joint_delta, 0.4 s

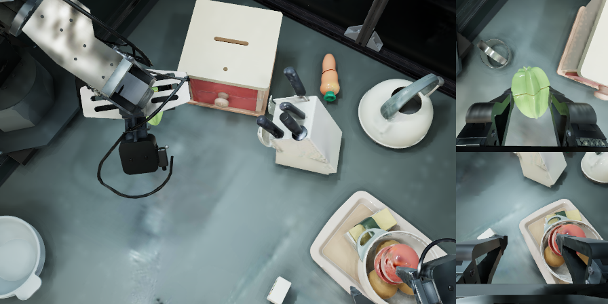R joints 20 -29 60 -55 43 98, 21 -186 125, 37 59 -72, 78 -62 -11, 63. L joints 8 -9 42 18 65 48, 97 241 80, 25 16 -96, 64 -77 4, 43. Camera -105 -37 704, 29 18 -94, 52 -85 0

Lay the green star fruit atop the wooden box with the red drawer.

L494491492498500505457
